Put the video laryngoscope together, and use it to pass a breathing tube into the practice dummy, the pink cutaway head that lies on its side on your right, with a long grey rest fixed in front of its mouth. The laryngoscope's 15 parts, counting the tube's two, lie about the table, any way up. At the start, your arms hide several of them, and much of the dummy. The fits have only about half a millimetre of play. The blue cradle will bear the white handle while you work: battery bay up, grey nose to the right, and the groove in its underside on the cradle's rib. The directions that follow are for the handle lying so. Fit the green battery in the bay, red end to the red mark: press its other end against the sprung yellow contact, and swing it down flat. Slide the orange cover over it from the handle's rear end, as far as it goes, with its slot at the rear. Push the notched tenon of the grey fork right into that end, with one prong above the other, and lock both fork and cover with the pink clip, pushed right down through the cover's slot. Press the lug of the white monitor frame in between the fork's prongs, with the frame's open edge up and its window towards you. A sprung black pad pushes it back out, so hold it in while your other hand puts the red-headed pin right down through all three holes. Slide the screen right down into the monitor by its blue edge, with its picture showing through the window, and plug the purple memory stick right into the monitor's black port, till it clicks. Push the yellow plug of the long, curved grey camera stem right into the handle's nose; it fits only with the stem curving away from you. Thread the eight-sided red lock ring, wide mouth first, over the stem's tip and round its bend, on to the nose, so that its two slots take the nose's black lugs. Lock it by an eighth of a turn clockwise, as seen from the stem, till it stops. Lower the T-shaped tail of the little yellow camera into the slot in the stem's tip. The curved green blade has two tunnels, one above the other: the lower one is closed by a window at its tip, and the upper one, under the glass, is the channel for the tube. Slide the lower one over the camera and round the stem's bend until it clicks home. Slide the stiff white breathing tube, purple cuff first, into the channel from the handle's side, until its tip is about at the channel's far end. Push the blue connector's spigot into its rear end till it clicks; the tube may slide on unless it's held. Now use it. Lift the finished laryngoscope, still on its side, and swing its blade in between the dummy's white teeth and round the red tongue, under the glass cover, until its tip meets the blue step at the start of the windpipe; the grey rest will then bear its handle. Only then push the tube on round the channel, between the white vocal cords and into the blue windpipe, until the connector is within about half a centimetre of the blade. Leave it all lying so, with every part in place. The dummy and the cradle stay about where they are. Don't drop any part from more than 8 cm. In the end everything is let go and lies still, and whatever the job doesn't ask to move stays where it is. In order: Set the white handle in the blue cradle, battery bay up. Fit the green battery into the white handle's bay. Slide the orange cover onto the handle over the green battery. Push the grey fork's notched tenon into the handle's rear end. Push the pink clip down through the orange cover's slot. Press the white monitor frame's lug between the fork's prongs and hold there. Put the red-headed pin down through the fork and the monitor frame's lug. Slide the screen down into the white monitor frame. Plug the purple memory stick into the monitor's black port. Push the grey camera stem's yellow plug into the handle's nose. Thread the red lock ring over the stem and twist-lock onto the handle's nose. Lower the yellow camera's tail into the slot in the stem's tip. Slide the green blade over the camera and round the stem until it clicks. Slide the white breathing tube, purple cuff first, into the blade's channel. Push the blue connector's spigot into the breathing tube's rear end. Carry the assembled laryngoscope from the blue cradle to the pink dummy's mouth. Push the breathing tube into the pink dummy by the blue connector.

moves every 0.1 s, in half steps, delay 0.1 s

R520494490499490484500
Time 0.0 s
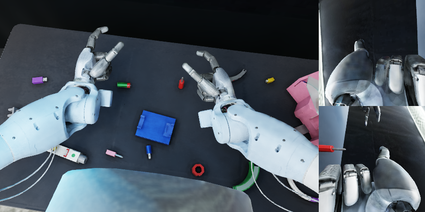C571 R525662340414502551459438433095e599612243 L472654354582491556454548574097e405614254

R540486480498482466500
R569476472497472448500 L481494488497510518500
R583472463497462435500 L464488475495520536500
R593468463499462432500 L432478467495528556500e420414473
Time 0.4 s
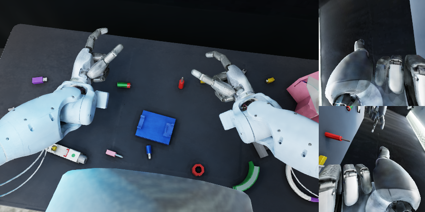C571 R535660334411529535454450426095e606601240 L470654352586500552454546576097e401609253

R589468462496462432500 L422476454491536571500e417398460
R587468461496462432475 L411472453491536576488
R587468461497462430475 L412468454492538574488
R587470461497462430467 L415470453491538576468
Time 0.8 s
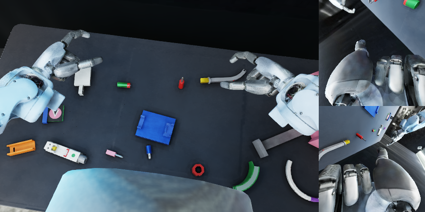C571 R554653326432572510458471414075e615585231 L455649342584548526458527586088e386590245

R586468462496462432478 L418470453491538576474
R587468461496462432477 L418468453492540574466
R587470461497460430488 L418470453492538574477
R586470459496460432495 L419472451491538576491
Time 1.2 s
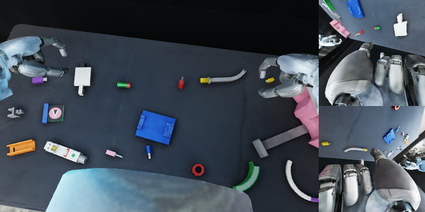C571 R572647317477597493475487404035e618577223 L438644331547588500474514596037e380577237

R583470460496462432500 L421472453492540574500
R575474464497466440500 L431474458493536565500
R567476468497470448500 L440478460494530558500
R548482476497478460500 L456484472495522544500
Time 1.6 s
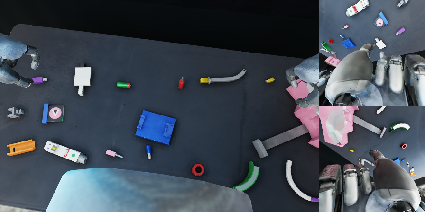C571 R590641309527596491497492400032e619574218 L422640321494599488495512599031e379572233

R532488484499484472500 L470488480496516529500
R516494492500492487500 L487494490499508514500
R502498497 L497498498
hold
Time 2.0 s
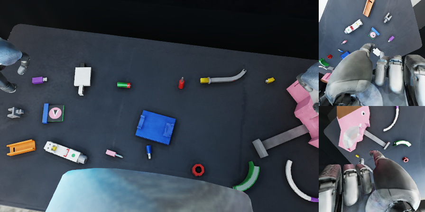C571 R595639306543590494506491401032e620574216 L417638317475596487502514599031e378571232

hold
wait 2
R479498494500502513500
R458498489499504524500
R432498484501506538500 L525500496499504492500
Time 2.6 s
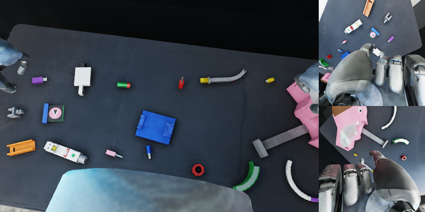C571 R592639305537592493505491401032e620575215 L417638317475596487502514599031e378571232

R413496479502508547500 L552498491498506483500
R408496479501508551500 L582498487496510475500
R410496480501508551500 L602498484497512468500
R420498480501508546500 L609498482496514465500
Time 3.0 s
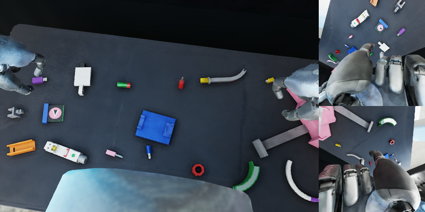C571 R576639301507599493503492400032e621578211 L427637316486598487508514599031e379571233

R430498483500506540500 L607498481496514465500
R448498489500504530500 L598500483496512469500
R463498492502504521500 L586500485498512473500
R481500496502502511500 L564500488498508479500
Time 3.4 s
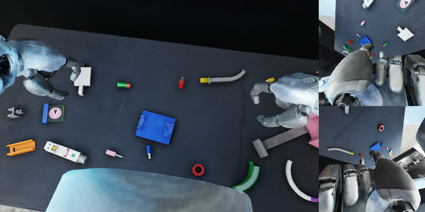C571 R560638298476597493500493400032e622580208 L451636312512598485522512597031e381571237

R496500499 L544500491498506486500
L522500497499504494500
L507500498
hold
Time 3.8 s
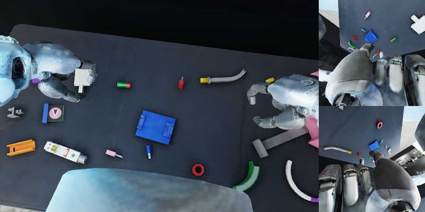C571 R559638297473596494500493400032e622581208 L459636310519597484527511596031e382572239

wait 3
L488520486500500497500
L477540470502502494500
L463564452502502491500
L456578442501502488500
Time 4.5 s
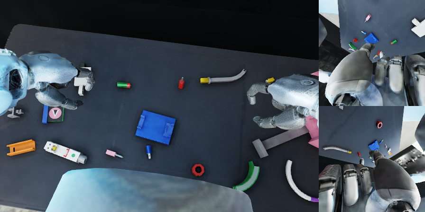C571 R559638297473596494500494400032e622581208 L456642306522596485528509596031e379574234

L453584437501504488512
L451584435502504491512
L451584435502502491513
L453584437501502488508
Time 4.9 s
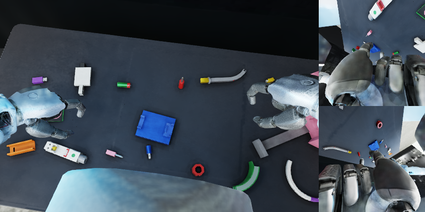C571 R559638297473596494500494400032e622581208 L446660293529595486531505595042e375580223

L456576442501502488500
L461566448502504491500
L470548463
L480536473501502496500
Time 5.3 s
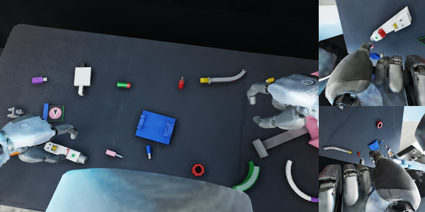C571 R559638297473596494500494400032e622581208 L437675282535593486533501594047e373582218

L491518488
L498506496
hold
hold
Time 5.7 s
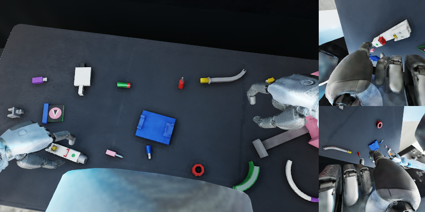C571 R559638297473596494500494400032e622581208 L436678279537592486534500594047e373583218

hold
L503510500
L504522498
L507536498
L510546497
L510538497
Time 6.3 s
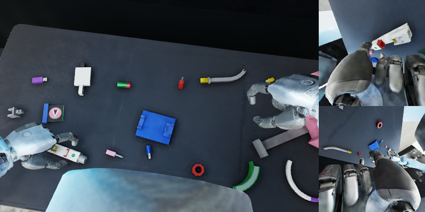C571 R559638297473596494500494400032e622581208 L437683279537592487534500594047e374584222

L508528496
L504514498499500502483
L501504498499500502483
L499500502500498500493
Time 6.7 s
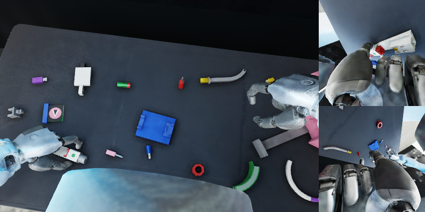C571 R559638297473596494500494400032e622581208 L438688278536592486534501594036e376585227

hold
hold
hold
hold
L500500500500500500468
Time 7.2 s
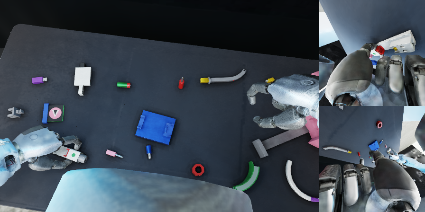C571 R559638297473596494500494400032e622581208 L438688279536592486534501594031e376585227

L500500500500500500468
L500500500500500500475
L500500500500500500475
L500500500500500500475
L500488500
L500478500
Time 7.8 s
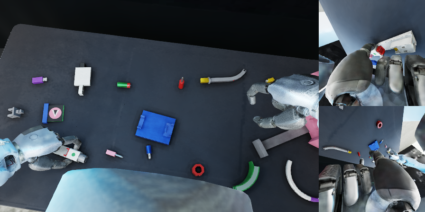C571 R559638297473596494500494400032e622581208 L438688279536592486534501594028e376585227

L500470500
L500468500
L500474500
L500480500
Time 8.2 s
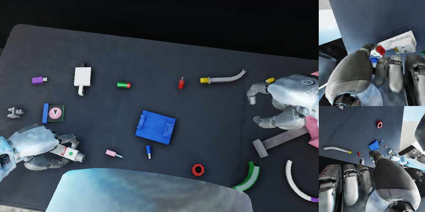C571 R559638297473596494500494400032e622581208 L438682279536592486533501594028e374584222

L500490500
hold
hold
hold
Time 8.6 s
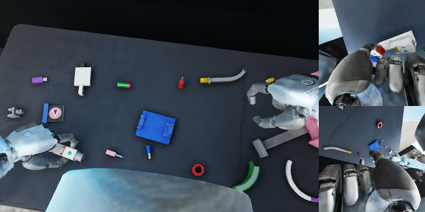C571 R559638297473596494500494400032e622580209 L438680279536592487533501594028e374583220

R484500521499496494500
R466498542499492492500
R443500562498486489500 L525492506
R429506577498482486500 L552484514
R419522571496478485500 L586478525500498500490
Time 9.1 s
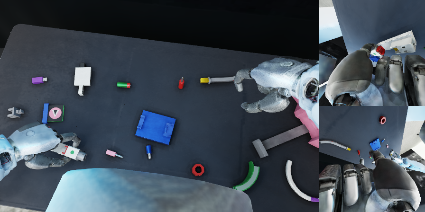C571 R551638308480598491506492400032e617574224 L441679280536592486533501594028e374583223

R414536561496478485500 L608476529500496500490
R411550548498478483500 L618482529
R409558541498478483500 L618490529501498498490
R410562540496478485500 L620496528
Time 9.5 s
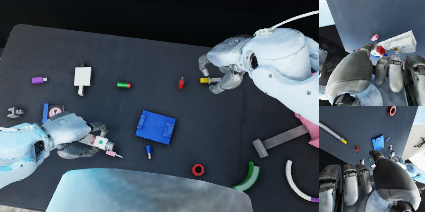C571 R533646321494599487521489403032e600570248 L463675286537592488531500595028e380585236

R407564540496478485500 L621500529500498500490
R408564539498478483500 L620504530
R410564537496478482500 L621508529500498500490
R418568523496480485500 L606516525
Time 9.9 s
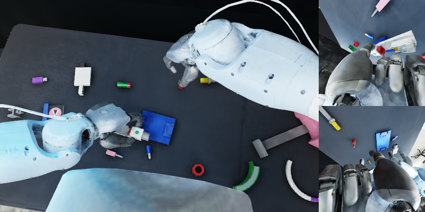C571 R514660330508599486534484407032e578575264 L488675293537592489529500596028e394589254

R424570511497482488500 L594520521501498498490
R452566487499490492500 L569518515
R472564464499496494500 L550512507
R491550466 L524506505
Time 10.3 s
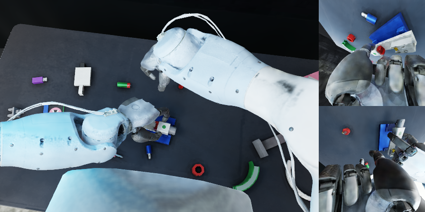C571 R501674330517597485542479411032e561583269 L506679297538592490528499596028e407595263

R494534471 L507502500
R499516484
R501506496
hold
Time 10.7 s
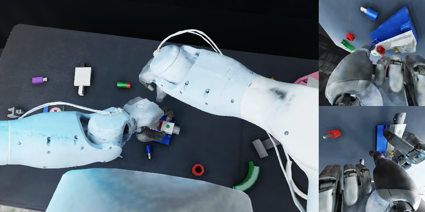C571 R500680325518597485542479412032e562586269 L507679297538592490528499596028e409595264

hold
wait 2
L502510501
L502518501
L501518498
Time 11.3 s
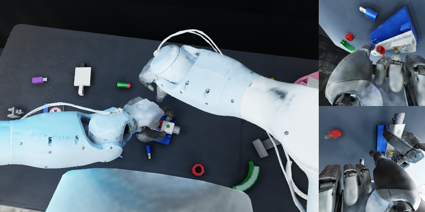C571 R500680326518597485542479412032e562586269 L508680298538592490527499596028e410596265

L500514500
L500508500
hold
hold
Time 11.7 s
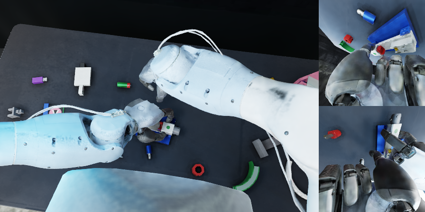C571 R500680326518597485542479412032e562586269 L508683298538592490527499596028e411598265

hold
L500500500500500500517
L500500500500500500517
L500500500500500500515
hold
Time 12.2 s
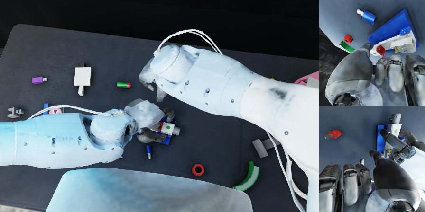C571 R500680326518597485542479412032e562586269 L508683298538592490527499596038e411597265

hold
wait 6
L497482500
L493466502
L487442490
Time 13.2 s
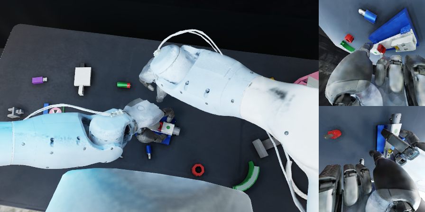C571 R500680326518597485542479412032e562586269 L507681297538592490528499596039e409596264

L485428474
L477432468
L470440463498496499500
L450466507498492496500
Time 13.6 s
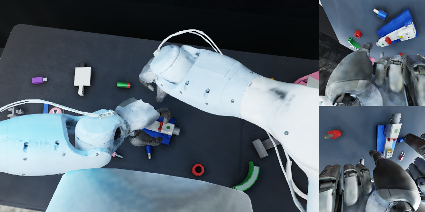C571 R500680326518597485542479412032e562586269 L504667291538592490527500596039e402589261

L434490551498490493500
L422508577498490493500
L418514589498490493500
L416516592499488492496
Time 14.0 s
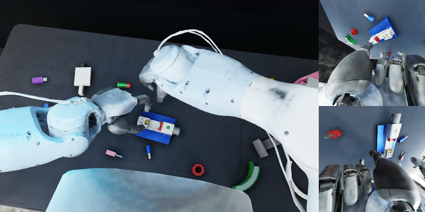C571 R500680326518597485542479412032e562586269 L490665302543590491521500598039e394587255

L417516593499488492500
L430524590498490493500
L440532590498492493500
L468544579498494496500
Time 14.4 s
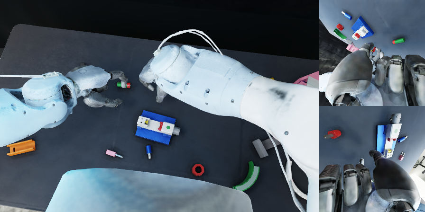C571 R500680326518597485542479412032e562586269 L473670323549587494513500599037e394589255

L493552570
L507544548
L508534533
L505516516
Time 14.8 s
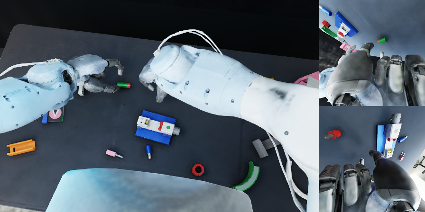C571 R500680326518597485542479412032e562586269 L470679336550587494511500599037e403596260

L505504504
hold
hold
hold
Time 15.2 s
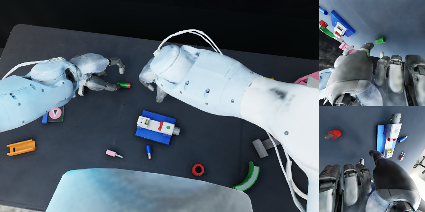C571 R500680326518597485542479412032e562586269 L471680337550587494511501599037e405598262

hold
L504510498
L507522498
L512534497500500500495
L515542496498498499495
L512536497
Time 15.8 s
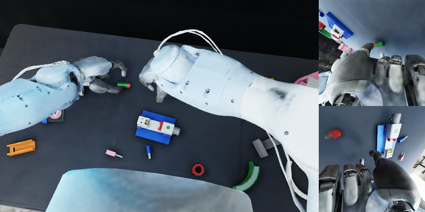C571 R500680326518597485542479412032e562586269 L473686337550587494511501599033e408600262

L510526497
L506512499501500498487
L503504500501500498487
L500500500500500500495
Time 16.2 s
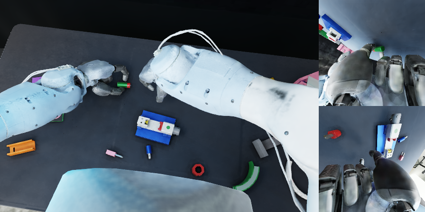C571 R500680326518597485542479412032e562586269 L474689337550586494510501599024e410603262

L500500500
L498500503
hold
hold
